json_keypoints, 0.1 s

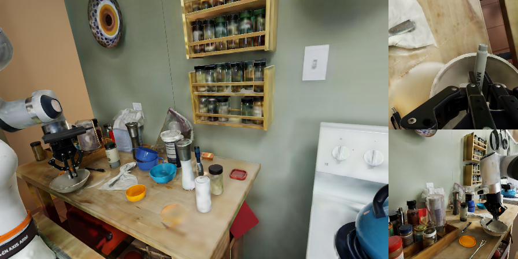R 267 216 77, -7 -31 -95, -97 23 -1, 11. Camera -53 -612 467, 78 54 -32, 54 -84 -9
{"arm": {"points": [275.3, 252.3, 191.2, 282.5, 212.0, 77.3, 252.1, 219.2, 77.1]}}

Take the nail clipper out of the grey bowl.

{"arm": {"points": [270.6, 252.1, 208.7, 271.8, 212.4, 95.0, 252.3, 216.6, 95.1]}}
